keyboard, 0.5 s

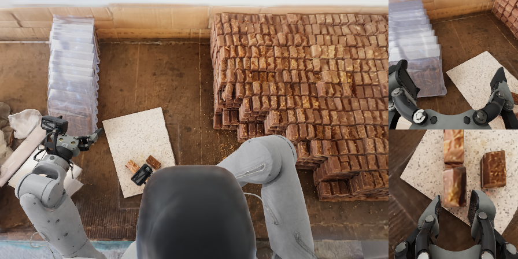R -146 1077 242, -54 71 45, 64 0 77, 44. L -352 884 391, 25 26 93, 97 0 -26, 121. Camera 1112, 1 92 39, 100 -1 0

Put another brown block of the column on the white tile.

R> d18 r39 s7 e2 z2
